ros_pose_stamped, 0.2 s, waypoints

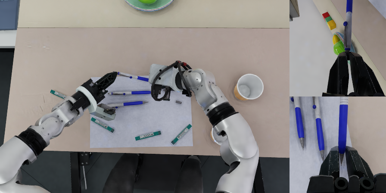R 357 -6 37, 13 70 -70, 99 -10 8, 9. L 356 103 101, 69 -63 -37, -1 50 -87, 5. Camera 164 -25 864, 18 5 -98, 3 -100 -5
right_pose: {position: {x: 0.3569, y: -0.0057, z: 0.0365}, orientation: {x: -0.672, y: -0.631, z: -0.311, w: 0.230}}
right_gripper: {position: 0.0089}
left_pose: {position: {x: 0.3558, y: 0.1026, z: 0.1015}, orientation: {x: -0.189, y: 0.806, z: -0.463, w: 0.318}}
left_gripper: {position: 0.0053}

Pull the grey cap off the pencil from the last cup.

right_pose: {position: {x: 0.3590, y: -0.0077, z: 0.0416}, orientation: {x: -0.673, y: -0.630, z: -0.312, w: 0.230}}
right_gripper: {position: 0.0069}
left_pose: {position: {x: 0.3567, y: 0.1069, z: 0.1035}, orientation: {x: -0.188, y: 0.806, z: -0.464, w: 0.316}}
left_gripper: {position: 0.0039}
